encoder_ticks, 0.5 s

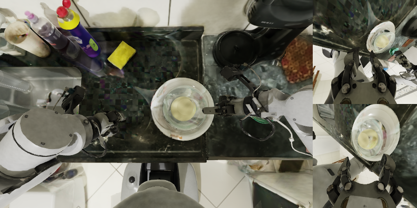R joints 10 -19 14 -110 37 22 74, 375 -173 320, 9 64 -77, 34 -74 -58, 89. L joints 96 44 -129 -124 -133 57 -3, 326 129 371, 22 -29 -93, 58 -73 37, 26. Camera 294 0 857, 17 3 -99, 1 -100 -3
2163,1830,2205,794,2468,2293,2886,89,3135,2545,576,633,539,2693,2015,26

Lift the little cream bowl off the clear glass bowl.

2249,1733,2128,771,2364,2305,2900,103,3135,2545,576,633,539,2693,2015,29
